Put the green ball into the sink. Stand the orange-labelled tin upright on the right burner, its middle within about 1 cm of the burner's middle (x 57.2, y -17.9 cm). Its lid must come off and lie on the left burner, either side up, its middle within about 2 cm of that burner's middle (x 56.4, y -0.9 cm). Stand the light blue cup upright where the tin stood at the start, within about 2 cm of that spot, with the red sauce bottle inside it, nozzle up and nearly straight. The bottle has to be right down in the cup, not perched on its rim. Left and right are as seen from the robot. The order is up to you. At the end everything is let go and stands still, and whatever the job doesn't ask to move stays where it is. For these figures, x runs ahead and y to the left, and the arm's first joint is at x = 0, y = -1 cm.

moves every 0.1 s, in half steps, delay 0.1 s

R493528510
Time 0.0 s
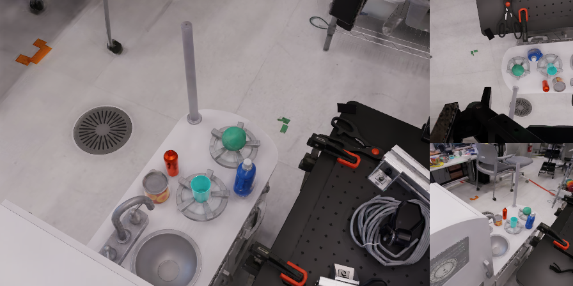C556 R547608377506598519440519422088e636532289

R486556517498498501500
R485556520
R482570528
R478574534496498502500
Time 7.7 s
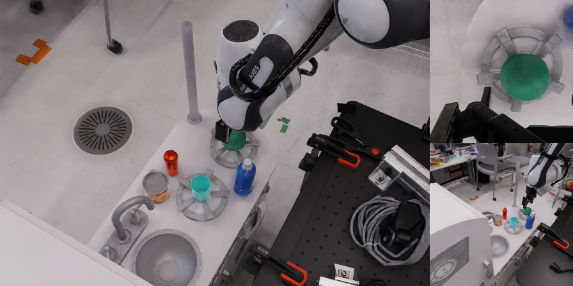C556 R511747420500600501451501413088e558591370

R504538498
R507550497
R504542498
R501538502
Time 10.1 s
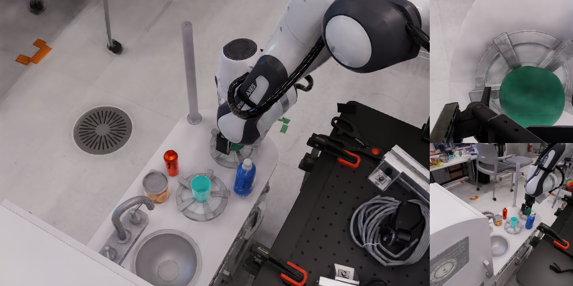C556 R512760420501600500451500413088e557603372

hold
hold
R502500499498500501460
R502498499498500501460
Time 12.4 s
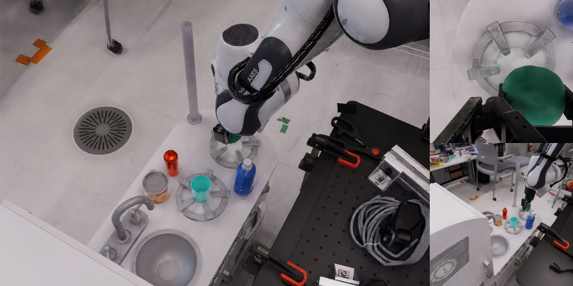C556 R507746417497600501454500411058e557590369

R473430385497486493490
R481452393499488492490
R494468426499494494490
R491478434502494495490
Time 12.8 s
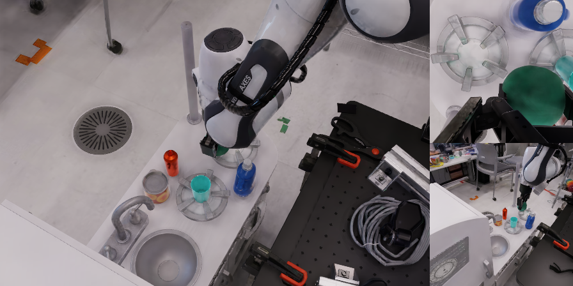C556 R500736401498600499462499407058e554579362

R486482434503494497490
R479486426503492497490
R483486442503494497490
R479490437503494497490
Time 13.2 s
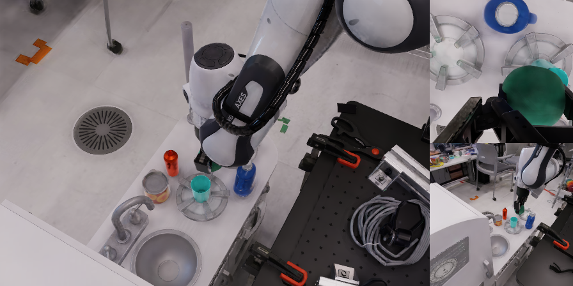C556 R496736390499600498467498406058e551577357

R476492436503492497490
R472496427504490498490
R478496444504494498490
R476504441504494498490
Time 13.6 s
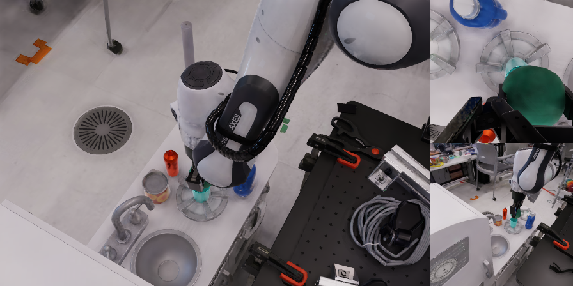C556 R491737380499600498472498404058e547577352

R475510439504492498490
R470518432504492498490
R477518447504494498490
R474526446504494498490
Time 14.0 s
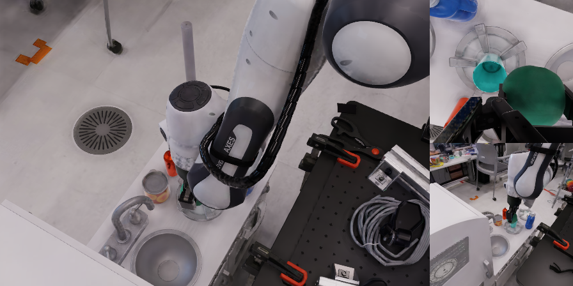C556 R487738369499600498478498403058e544578348

R470534446504492498490
R463540440504492498490
R465536456504494500490
R461544456504494500490
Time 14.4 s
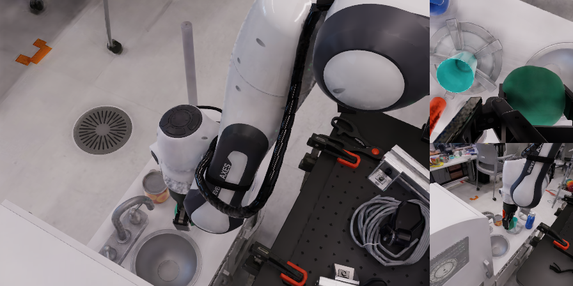C556 R484742359500600498483498402058e540580343

R461550456506494499490
R457558451506494499490
R463550466506496499490
R464558468506496499490
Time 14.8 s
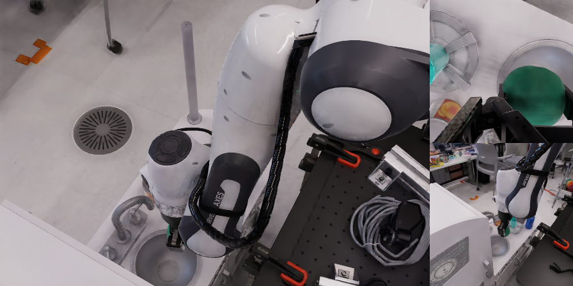C556 R480747350500600497487497401058e537586338

R466568471506494499490
R463578470506494499490
R468566481506496499490
R470576487507498501490
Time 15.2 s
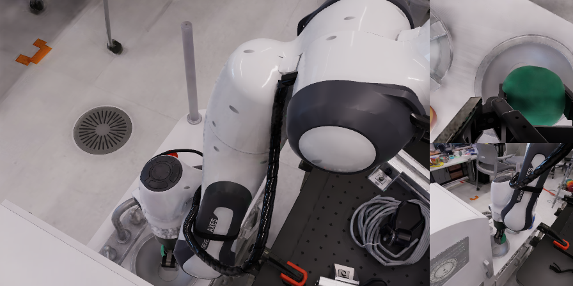C556 R477755342501600497491497400058e533593335

R474578496507498501490
R477580502507500501490
R477578503507500501490
R479560507507500501490
